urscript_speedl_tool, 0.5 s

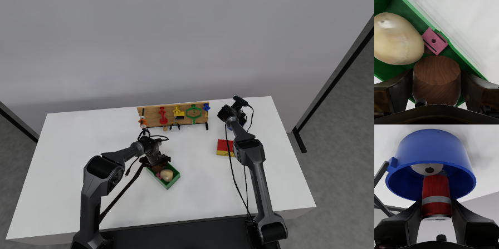R 262 976 716, 46 75 48, -71 -2 70, 40. L -166 994 429, 2 100 2, -100 2 -1, 62. Camera 1042, -2 83 56, 100 2 0

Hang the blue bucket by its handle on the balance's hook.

speedl(in_tool([0.001, 0.002, -0.001, 0.00, 0.00, 0.00]), a=5) # right
rq_move(126) # right
speedl(in_tool([-0.001, 0.000, 0.000, 0.00, 0.01, 0.01]), a=5) # left
rq_move(71) # left
